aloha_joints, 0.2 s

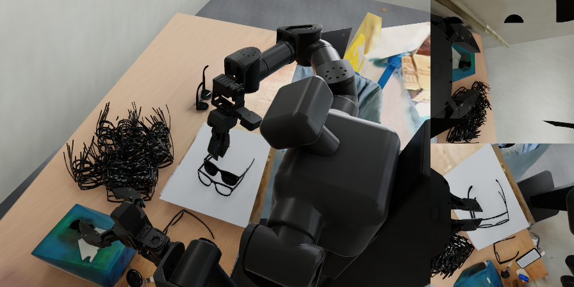R joints -70 -69 74 -138 3 0 83, 300 -122 158, 1 21 -98, 36 91 20, 21. L joints 6 9 15 -157 12 70 -10, 483 245 260, 96 -11 -25, -12 -99 -2, 108. Camera 27 476 1008, 27 -58 -77, -90 -43 1
[0.101, 0.153, 0.254, -2.738, 0.213, 1.227, -0.170, 1.00, -1.216, -1.210, 1.283, -2.409, 0.055, 0.004, 1.447, 0.19]

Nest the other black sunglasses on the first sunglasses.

[0.101, 0.153, 0.254, -2.738, 0.213, 1.227, -0.170, 1.00, -1.231, -1.227, 1.259, -2.341, -0.010, 0.091, 1.460, 0.19]
